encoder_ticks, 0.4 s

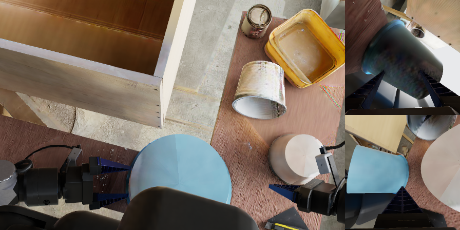R joints 3 -43 -11 -99 -101 91 -116, 240 -222 110, 10 84 -54, 41 -52 -75, 0. L joints 30 54 -17 -110 140 50 93, 157 127 110, 35 -90 -25, 59 1 81, 103. Camera 133 2 1083, 22 6 -97, 26 -97 0
2085,1554,1920,920,898,3084,728,0,2392,2665,1853,798,3645,2618,3107,103

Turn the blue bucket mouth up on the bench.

2085,1554,1920,920,898,3084,728,0,2371,2541,1853,820,3563,2653,3344,103
